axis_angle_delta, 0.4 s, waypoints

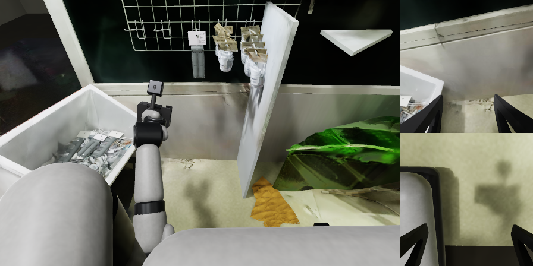R 189 -301 280, 14 -9 -99, 1 -100 9, 89. L 612 212 573, 90 -3 -44, -11 -98 -15, 55. Base. Camera 64 64 1012, 70 1 -72, -1 -100 -2

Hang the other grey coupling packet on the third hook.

right position: 0.0 0.0 0.0; rotation: -0.70 0.71 0.01 0.1
left position: -11.2 9.0 -5.4; rotation: 0.29 0.96 0.03 27.1; gripper: 5.6
base: 0.0 0.0 0.0
